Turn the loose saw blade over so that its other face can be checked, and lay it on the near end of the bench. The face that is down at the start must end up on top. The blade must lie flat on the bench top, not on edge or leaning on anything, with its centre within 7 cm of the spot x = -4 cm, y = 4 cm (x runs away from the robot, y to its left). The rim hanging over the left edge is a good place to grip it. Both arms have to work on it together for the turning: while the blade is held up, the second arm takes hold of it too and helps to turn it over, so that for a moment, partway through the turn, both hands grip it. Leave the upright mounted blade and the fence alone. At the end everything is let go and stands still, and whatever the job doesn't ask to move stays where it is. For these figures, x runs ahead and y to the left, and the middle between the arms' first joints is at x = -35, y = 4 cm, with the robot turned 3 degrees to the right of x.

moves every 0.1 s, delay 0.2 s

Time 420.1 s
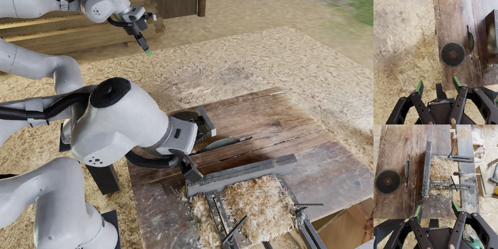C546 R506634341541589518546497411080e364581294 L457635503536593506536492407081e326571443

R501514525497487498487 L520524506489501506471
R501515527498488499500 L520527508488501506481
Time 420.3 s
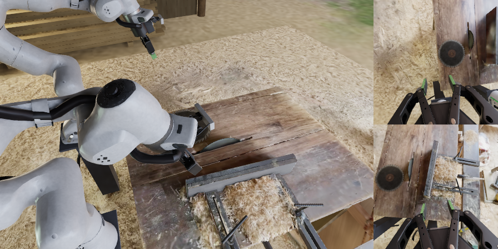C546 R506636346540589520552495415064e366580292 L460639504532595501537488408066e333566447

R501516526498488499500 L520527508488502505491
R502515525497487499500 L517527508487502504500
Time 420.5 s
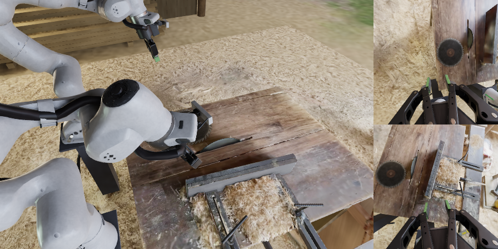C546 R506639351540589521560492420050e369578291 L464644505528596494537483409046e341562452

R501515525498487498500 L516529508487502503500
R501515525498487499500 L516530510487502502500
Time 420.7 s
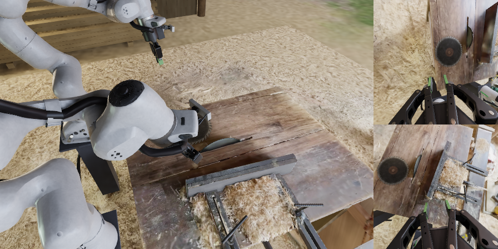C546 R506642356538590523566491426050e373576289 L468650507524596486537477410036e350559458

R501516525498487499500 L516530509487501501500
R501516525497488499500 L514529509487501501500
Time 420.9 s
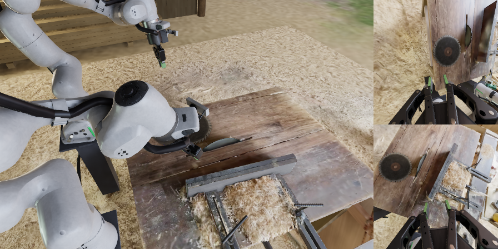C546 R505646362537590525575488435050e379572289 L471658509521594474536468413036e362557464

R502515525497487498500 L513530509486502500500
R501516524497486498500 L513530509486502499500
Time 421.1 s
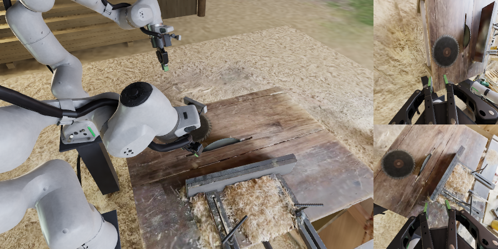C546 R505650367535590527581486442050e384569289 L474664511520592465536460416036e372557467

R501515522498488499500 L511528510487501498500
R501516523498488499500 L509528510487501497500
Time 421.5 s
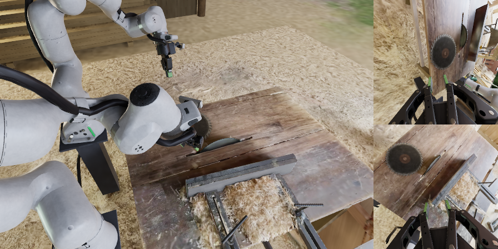C546 R505656377531590529590482459050e394564291 L478676514520583449534445424036e392561474

R502515523498487499500 L509528509487501497500
R501516524497484498500 L509527507486501495500
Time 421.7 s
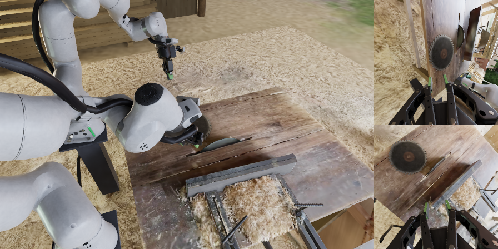C546 R505660382529591530593480469050e400562293 L479683516522577440532436430036e401565478

R500515521498488499500 L506524507488501496500
R503515522498488499500 L506526508488501495500
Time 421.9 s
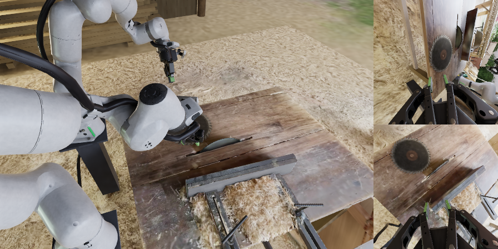C546 R505663386527591531595479479050e406560296 L481688517523571433530430436036e409570483

R501517524497484498500 L509523505485501494500
R500514520498489500500 L504521506488500496500
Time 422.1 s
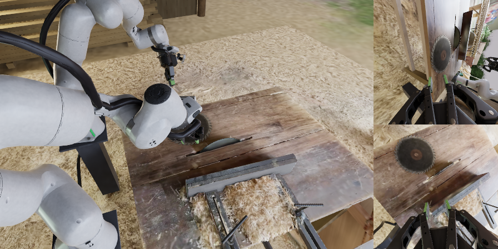C546 R505666391525592531597477488050e411558299 L481694519524564427528423442036e415576489

R503515519498489499500 L503524508488501495500
R502515520497484498500 L508518503487501493500
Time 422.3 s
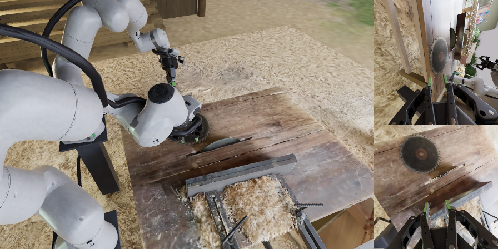C546 R505670396523592532597476499050e416557302 L482699520527555421525417450036e419582494

R500522528496481498500 L506529505482500492500
R503525529495481498500 L503535507481500491500
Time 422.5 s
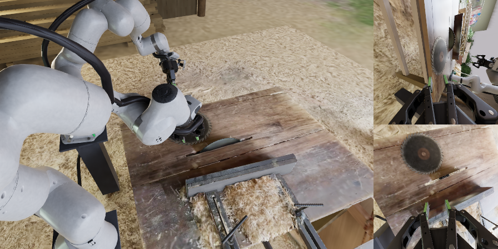C546 R505672399521592532596475509050e420557307 L483702520528548417522413457036e422590500

R502521526496481498500 L506523502482500491500
R501520524497481499500 L507520500483500491500
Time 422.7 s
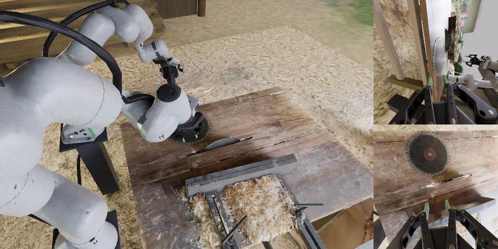C546 R505677405518593531594474524050e426557313 L483710521531535411516406469036e424601508

R501520523496482499500 L507522494483500491500
R502521523496482498500 L508522489482500491500
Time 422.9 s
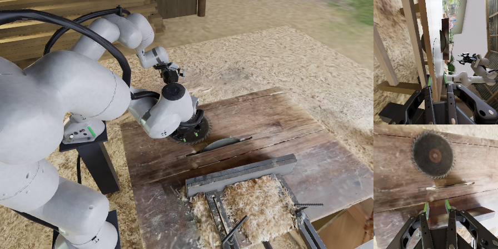C546 R505681410515594531589474537050e429557321 L484714521532521408510402481036e424612515

R502520522496481498500 L510513483490500494500
R501520520496481499500 L510506480497500498500
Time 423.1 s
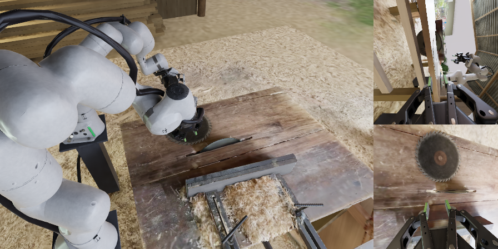C546 R505686414512595530583474550050e431558328 L485719519534507406504400494036e423623520

R502520519496481499500 L509498482
R501519520496481498500 L507499484
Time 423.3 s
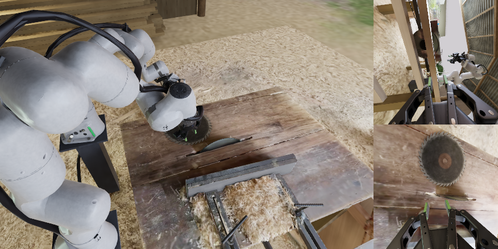C546 R505690418509596528574475562050e433560335 L487722516534500406500400501036e423630521

R501520517496481498500 L503503490
R501519516496482499500 L502502494
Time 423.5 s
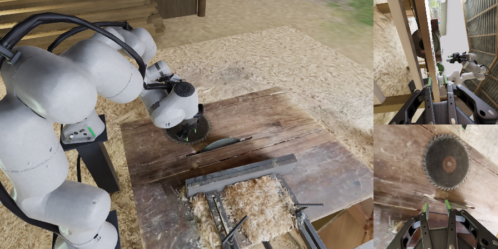C546 R505694422506596526564476573050e434562342 L489721512533501406501400499036e424627519

R501518515496482499500 L502500497
R501518514496481498500 L502500498
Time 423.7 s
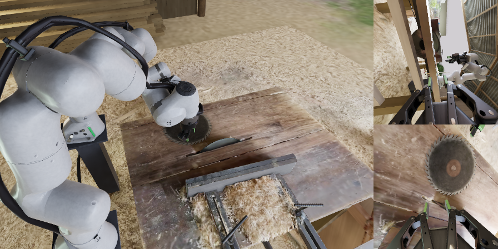C546 R504698425504597524553478582050e435564348 L489722510534500406501400500036e425627519

R501519512496481498500
R501518511496481498500
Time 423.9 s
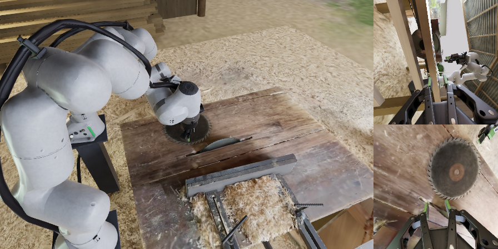C546 R504702428502598521541480589050e437567352 L489722510533500406501400500036e425627519

R502517510495481499500
R501516510495481498500
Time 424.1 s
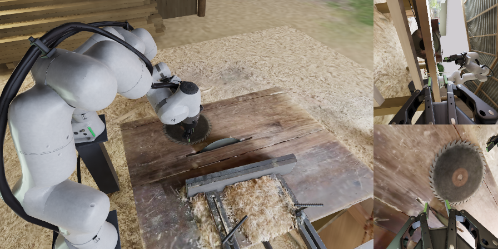C546 R504706431501598519527482594050e438569356 L489722510533501406501400500036e425627519

R501516508496482498500
R502516505496483498500
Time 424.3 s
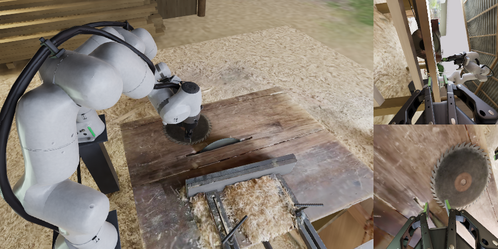C546 R504709432500599515513485598050e440571359 L490722510534501406501400500036e425627519

R501510503498489499500
R502507503499496500500
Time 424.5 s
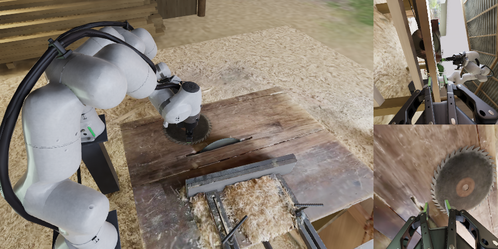C546 R504713434500599512500488599050e441574362 L490722510534501406501400500036e425627519

R500507502
R500509502
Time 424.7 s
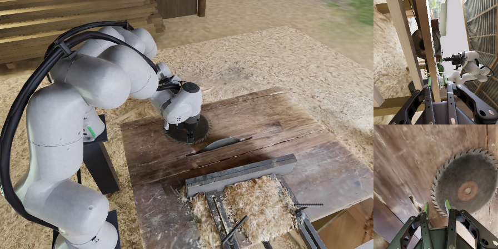C546 R505715434499599511494489599050e442575363 L490722510534501406501400500036e425626519

R501509503
R501507503
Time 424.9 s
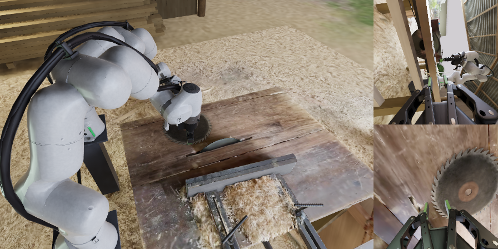C546 R504716434499599510493490599050e443576364 L490722510534501406501400500036e425626519

R501508502
R500507502500499500500e509504500
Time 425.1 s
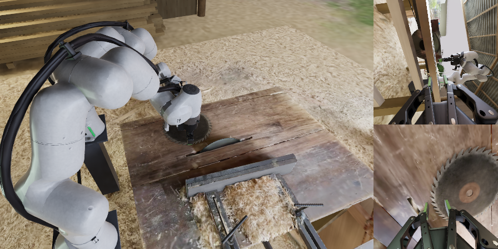C546 R505718435499599510493490599050e443577365 L490722510534501406501400500036e425626519

R501504502e508502498
R502501500
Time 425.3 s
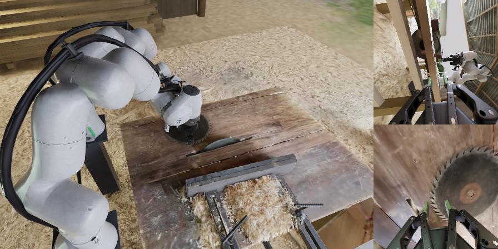C546 R504719435499599510493490599050e444577365 L490722510534501406501400500036e425626519

hold
R498500501
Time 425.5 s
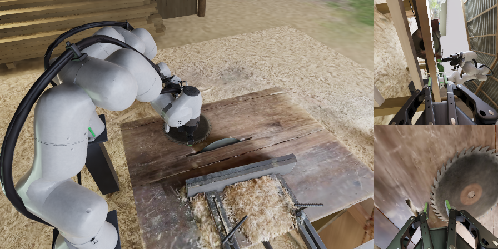C546 R505720435499599510492490599050e445578365 L490722510534501406501400500036e425626519

hold
hold
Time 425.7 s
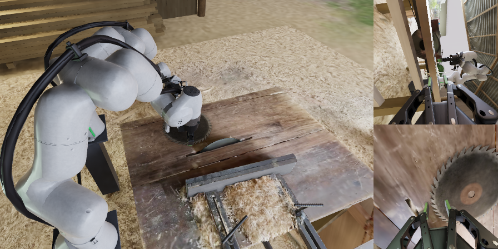C546 R505720435499599510492490599050e446578365 L490722510534501406501400500036e425626519

hold
R500501500
R500503500
R500504500
R500505501
R500505501
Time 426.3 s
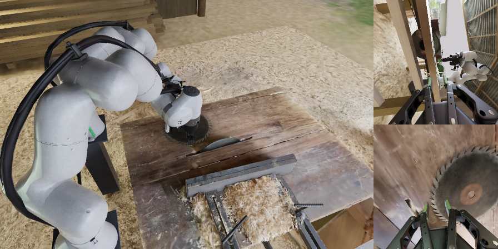C546 R505720435499599510492490599050e446578365 L490722510534501406501400500036e425626519

R500505501
R500505501
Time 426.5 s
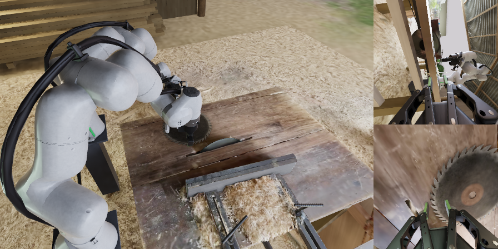C546 R504721435499599510493490599050e446578366 L490722510534501406501400500036e425626519

R500505501
R501504501e507502498
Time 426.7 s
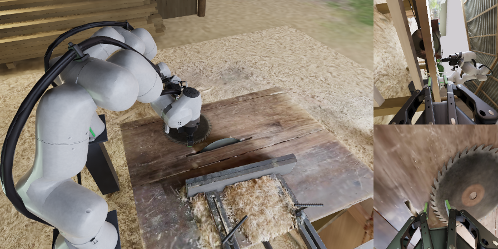C546 R504722435499599510493490599050e446579366 L490722510534501406501400500036e425626519

R501505501e508502498
R500500500
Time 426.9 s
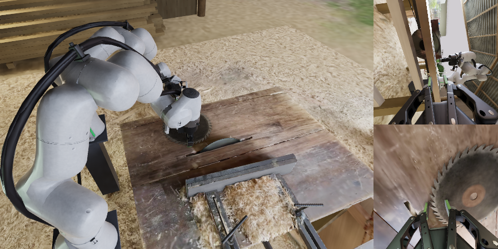C546 R504722435499599510492490599051e446579366 L490722510534501406501400500036e425626519

R500500500
hold
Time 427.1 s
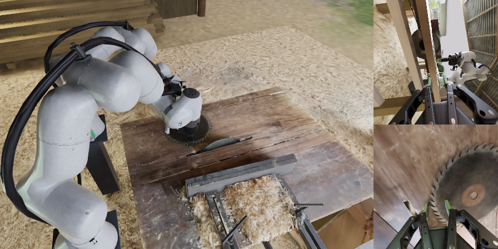C546 R504722435499599510493490599051e447579366 L490722510534501406501400500036e425626519

R503501498
hold
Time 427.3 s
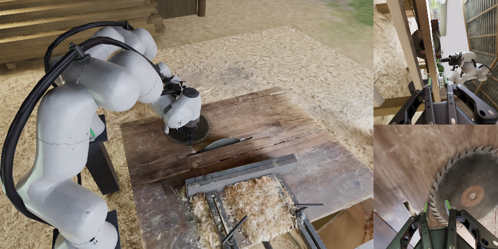C546 R504722435499599510492490599051e446579366 L490722510534501406501400500036e425626519

R499501504
R499501507
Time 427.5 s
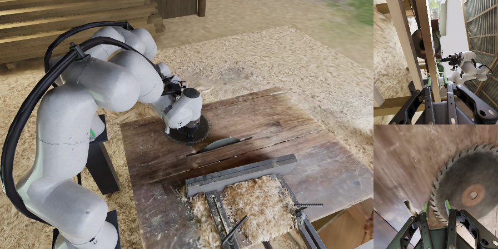C546 R505722435499599510493490599051e446579366 L490722510534501406501400500036e425626519

R499501510
R500502510
R500501509
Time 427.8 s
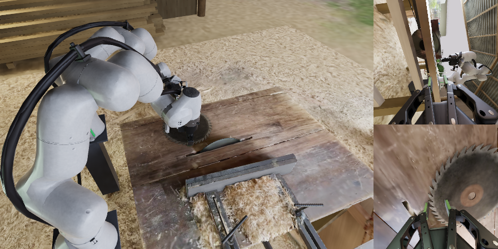C546 R504722437499599511492489599051e446579367 L490722510534501406501400500036e425626519

R500501510
R499501511
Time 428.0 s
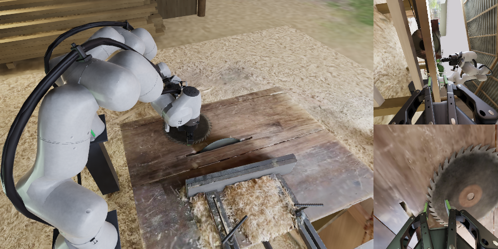C546 R504722438499599510492490599051e446580367 L490722510534501406501400500036e425626519

R499501511
R500501511
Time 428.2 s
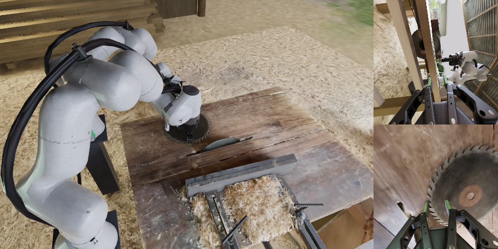C546 R504722440499599510492490599051e446581368 L490722510534501406501400500036e425626519

R500501511
R500500510
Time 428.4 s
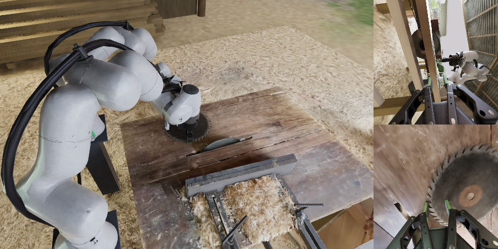C546 R504722442499599510492490599051e446581369 L490722510534501406501400500036e425626519

R499500509
R499500507
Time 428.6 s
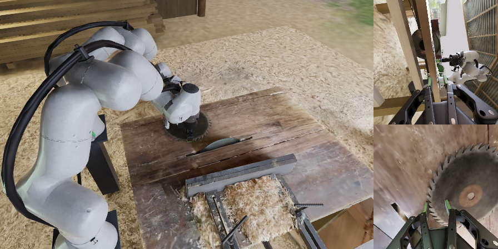C546 R504722444499599510492490599051e446582370 L490722510534501406501400500036e425626519

R500501508
R500501508
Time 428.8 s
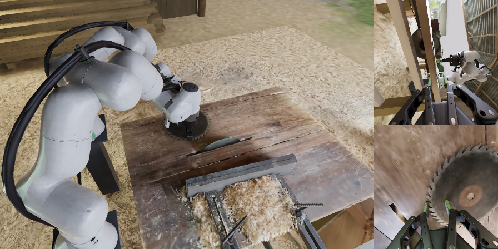C546 R504722445499599510492490599051e446583370 L490722510534501406501400500036e425626519

R500501508
R500501505
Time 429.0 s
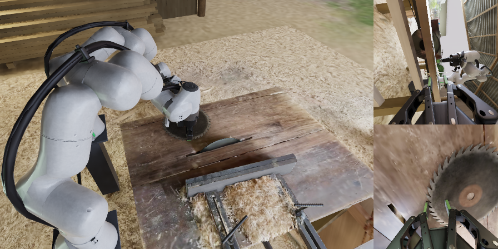C546 R504722446499599510492490599051e446583371 L490722510534501406501400500036e425626519

R500500502
hold
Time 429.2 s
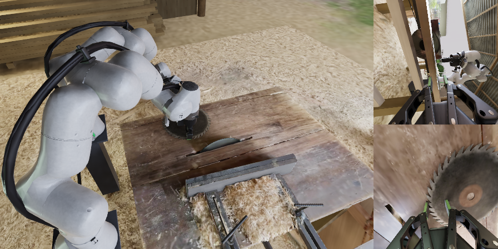C546 R504722447499599510492490599051e446584371 L490722510534501406501400500036e425626519

hold
R501492499 L500500498500500500492
R501483496 L501499496500500500492
R498471488500499498500 L501499494500500500494
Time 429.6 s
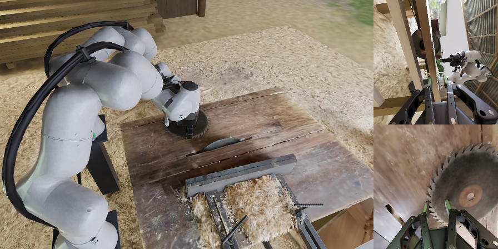C546 R504722447499599510492490599051e446583371 L490722509534500406501400500036e425626519

R493467481499499497500 L502500493
R491468478499499496500 L502501492
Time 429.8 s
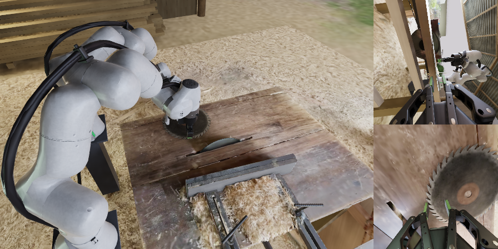C546 R504718447500599511492489599051e445581369 L490722509534500406501400500028e425626518

R495481487 L501501495
R495483485500498497480 L501500497
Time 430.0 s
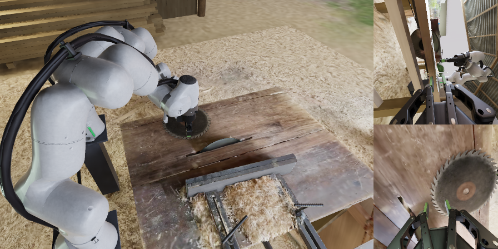C546 R503711443502599510491490599051e442576365 L490722507534500406501400500029e425625518

R493480481500497496480 L501499498
R488470476500497495483 L501500497
